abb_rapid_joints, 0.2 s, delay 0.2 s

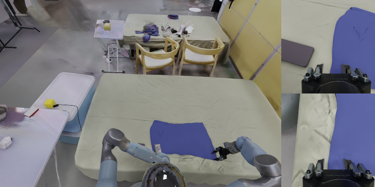R joints -130 -25 48 63 42 30 -52, 387 -533 37, 1 34 -94, 100 -3 0, 49. L joints -17 -83 85 -102 -130 -33 -84, 430 -39 39, 56 12 -82, 22 -98 1, 49. Camera -45 72 1269, 67 1 -74, 3 -100 2
T_ROB_R: MoveAbsJ [-129.6,-24.9,47.5,63.1,42.5,29.7,-51.6], vmax, fine, tool0;
T_ROB_R: g_MoveTo 49.1;
T_ROB_L: MoveAbsJ [-17.2,-82.6,85.0,-101.6,-130.4,-33.4,-83.9], vmax, fine, tool0;
T_ROB_L: g_MoveTo 49.0;

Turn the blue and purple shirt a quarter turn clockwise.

T_ROB_R: MoveAbsJ [-136.2,-25.6,51.6,61.1,42.6,29.5,-49.5], vmax, fine, tool0;
T_ROB_R: g_MoveTo 6.7;
T_ROB_L: MoveAbsJ [-14.7,-82.7,86.5,-98.7,-129.3,-33.1,-81.1], vmax, fine, tool0;
T_ROB_L: g_MoveTo 8.0;
